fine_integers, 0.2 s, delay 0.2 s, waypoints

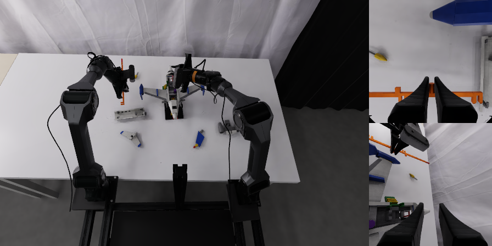R 477 13 216, 58 73 -37, 63 -10 77, 23. L 475 257 75, 19 -21 -96, -98 -14 -16, 8. Camera -191 -29 918, 49 -1 -87, 2 -100 2
47741,1266,21577,15116,20714,17313,2336,47460,25733,7545,23083,-20316,4422,789

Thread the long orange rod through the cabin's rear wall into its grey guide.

45843,590,26732,10120,21315,17243,2262,46840,23211,11857,22271,-25145,4169,0
